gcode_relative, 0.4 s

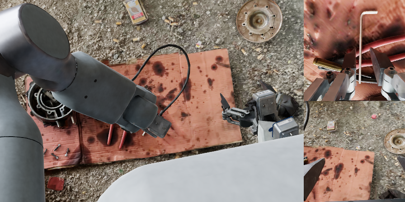R 314 -218 266, 82 11 -56, 14 -99 1, 101. L 324 52 59, 12 3 -99, -75 66 -7, 20. Camera 97 40 1205, 23 -4 -97, -18 -98 0

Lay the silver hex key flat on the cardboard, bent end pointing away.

T2 G91 G1 X2.8 Y-0.6 Z-14.7 A0.0 B0.6 C0.1 S18.8
